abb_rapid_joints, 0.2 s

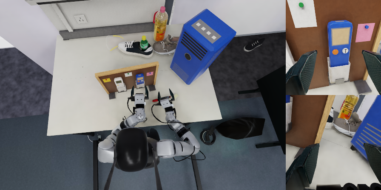R joints 2 -56 23 -22 29 -1 -29, 330 -192 112, 99 11 -1, 11 -92 37, 65. L joints -36 -4 -41 -21 -24 45 62, 340 -37 192, 100 -4 -3, -5 -100 -2, 65. Camera 28 -39 1004, 31 -2 -95, -7 -100 -1
T_ROB_R: MoveAbsJ [1.8,-56.0,22.9,-21.7,28.7,-1.0,-29.3], vmax, fine, tool0;
T_ROB_R: g_MoveTo 64.9;
T_ROB_L: MoveAbsJ [-36.4,-4.2,-41.4,-21.4,-23.5,45.2,62.3], vmax, fine, tool0;
T_ROB_L: g_MoveTo 65.2;

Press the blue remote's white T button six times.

T_ROB_R: g_MoveTo 65.9;
T_ROB_L: MoveAbsJ [-36.2,-3.7,-41.5,-24.5,-24.5,46.8,62.1], vmax, fine, tool0;
T_ROB_L: g_MoveTo 65.9;
